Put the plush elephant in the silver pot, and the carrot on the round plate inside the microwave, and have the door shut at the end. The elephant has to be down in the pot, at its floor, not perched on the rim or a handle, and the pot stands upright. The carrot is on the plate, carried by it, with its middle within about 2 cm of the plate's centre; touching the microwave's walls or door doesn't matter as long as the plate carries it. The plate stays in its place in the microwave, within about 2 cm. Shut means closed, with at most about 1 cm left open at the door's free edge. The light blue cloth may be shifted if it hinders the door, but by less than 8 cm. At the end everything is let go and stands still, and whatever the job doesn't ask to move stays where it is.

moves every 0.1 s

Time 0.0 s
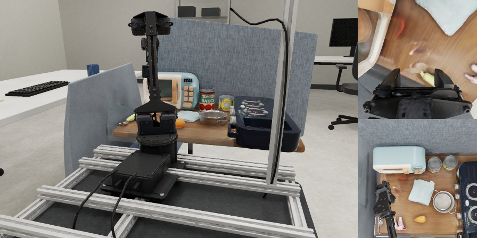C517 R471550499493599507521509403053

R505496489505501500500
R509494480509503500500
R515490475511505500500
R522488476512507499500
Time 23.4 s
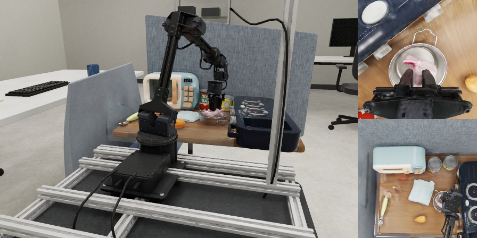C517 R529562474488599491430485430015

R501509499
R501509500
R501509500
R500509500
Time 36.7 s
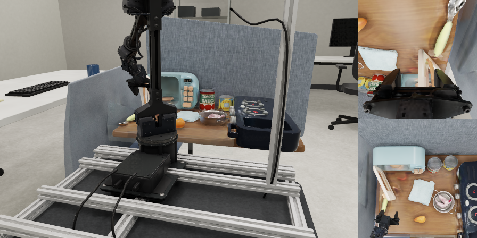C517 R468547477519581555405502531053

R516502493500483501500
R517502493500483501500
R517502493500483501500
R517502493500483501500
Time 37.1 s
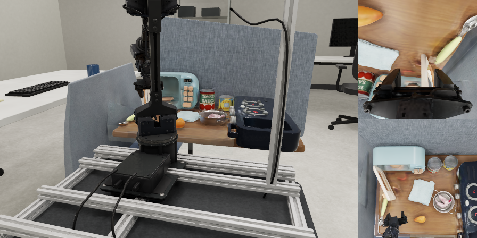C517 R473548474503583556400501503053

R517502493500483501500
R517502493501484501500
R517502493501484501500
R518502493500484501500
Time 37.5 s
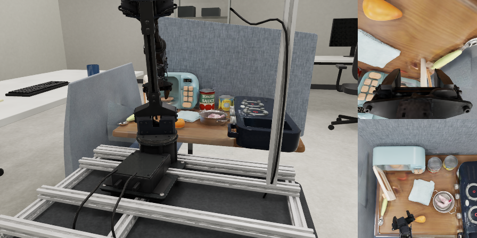C517 R479549471487582555403501475053

R518502493499485501500
R517503492499484500500
R516504492499484500500
R516504491498484501500
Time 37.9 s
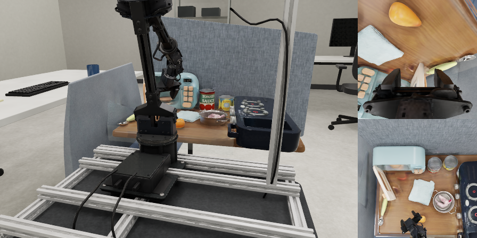C517 R485549467474583550413502450053

R516503492499483501500
R517504493499483501500
R516503493499483500500
R516503494499483500500
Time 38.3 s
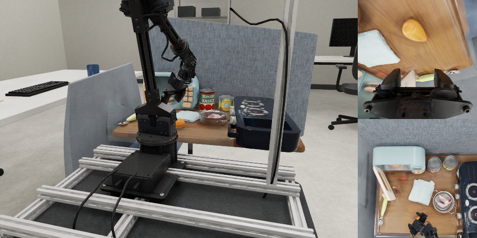C517 R491551464461583540430501429053

R516503493499483500500
R518503493499483500500
R517504492498482499500
R516506492498482499500
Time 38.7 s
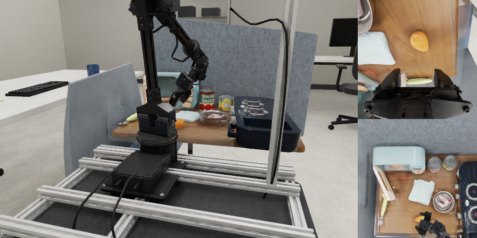C517 R496552461452583528450501413053

R514506493499482499500
R512509494499481499500
R509512496499481499500
R505509497498489500500
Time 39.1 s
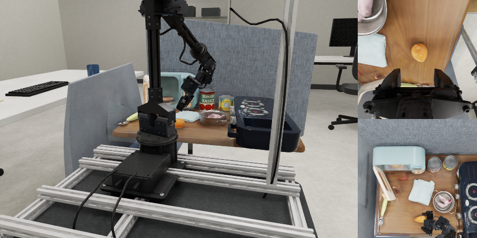C517 R500555459448584515474501404053

R502507498498493500500
R502507498499491499500
R502509498499490499500
R501509498499490500500
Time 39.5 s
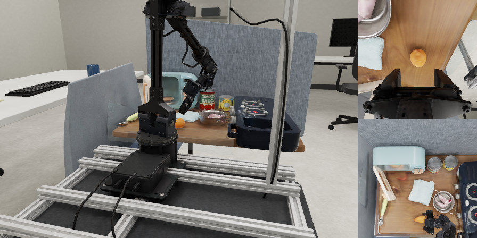C517 R501558459447584510484501401053

R501506498499494500500
R501505498499494499500
R501507498499492499500
R501506499499493499500
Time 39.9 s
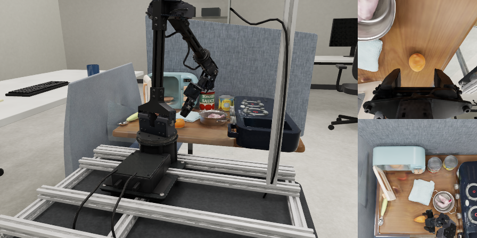C517 R501560459447584506491501400053

R501503499499496499500
hold
hold
hold
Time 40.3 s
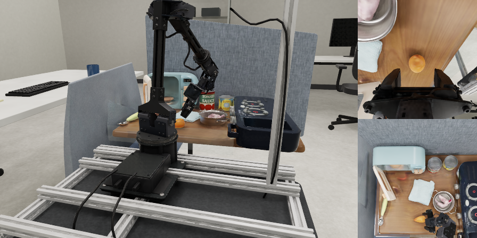C517 R501560459447585505492501400053

R497506498
R493511499
R491514499499499500500
R492514499
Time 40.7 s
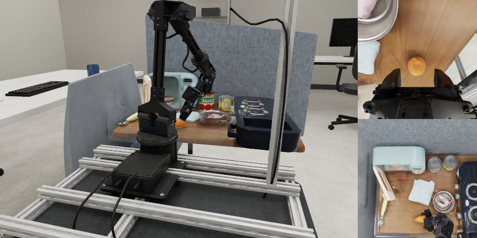C517 R500563459448585503496500400053

R494512499
R494510500
R495508501
R496506500
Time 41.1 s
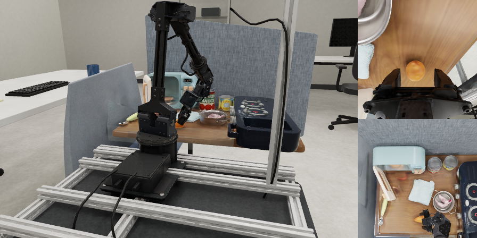C517 R498567458448585502496500400053

R496506500
R495507500
R495507500
R497505500
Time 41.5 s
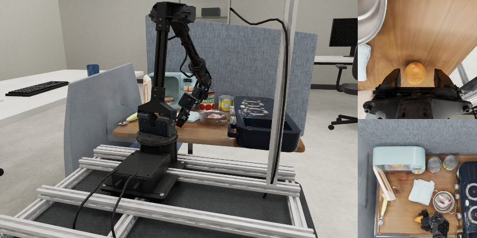C517 R497569458448585502496500400053

R498503500
R499502501
R499501501
hold
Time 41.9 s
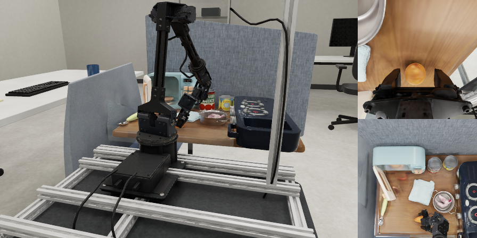C517 R497569459448585502496500400053

hold
R499501500500500500460
R500501500500500500460
R500500500500500500461
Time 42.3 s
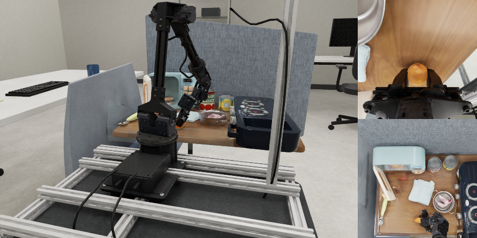C517 R497569459448585502496500400029

R500500500499500500472
R500500500499500500472
R500500500500500500473
R500497500500504500490
R500493501500507501490
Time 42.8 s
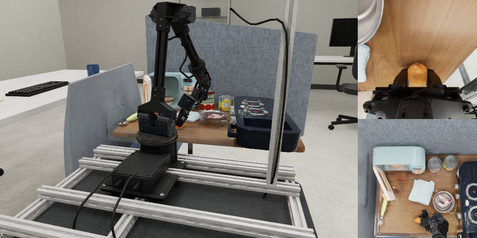C517 R496569459447585503494500400028

R500487502500513501490
R501483502500518501490
R501480504501519501490
R501481504501519501490
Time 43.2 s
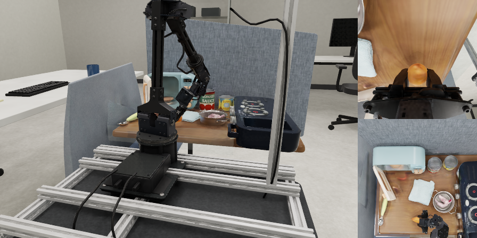C517 R495564460447583513473498404028

R501484509501520500490
R500486513502520500490
R498490517502518500490
R497492521501519501490
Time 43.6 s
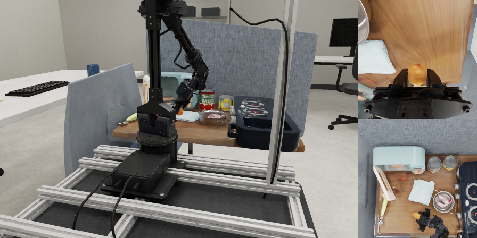C517 R495559465452583529445498417028

R495492524502518501490
R494492525502518500490
R494492526502518500490
R495492526503517500490
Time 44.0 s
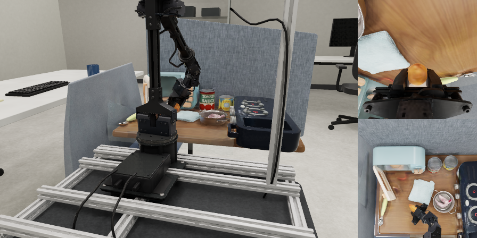C517 R493558474461582541425497434028

R495492526503518500490
R495492526502518500490
R495493526502518500490
R496494527502517500490
